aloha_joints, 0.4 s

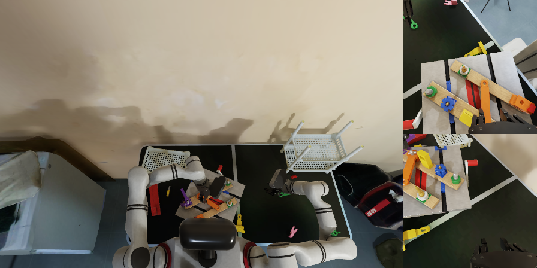R joints 10 70 -87 -91 -98 -80 -232, 344 -333 152, 30 33 -90, 84 -53 9, 31. L joints -87 -87 140 76 78 77 -128, 277 -10 183, -12 -18 -98, -84 54 1, 35. Camera -12 21 1329, 50 0 -87, 0 -100 0
[-1.526, -1.519, 2.452, 1.325, 1.357, 1.341, -2.237, 0.56, 0.174, 1.225, -1.527, -1.588, -1.718, -1.388, -4.043, 0.49]

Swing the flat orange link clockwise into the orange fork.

[-1.559, -1.617, 2.495, 1.313, 1.455, 1.328, -2.330, 0.54, 0.174, 1.225, -1.527, -1.588, -1.718, -1.388, -4.043, 0.50]
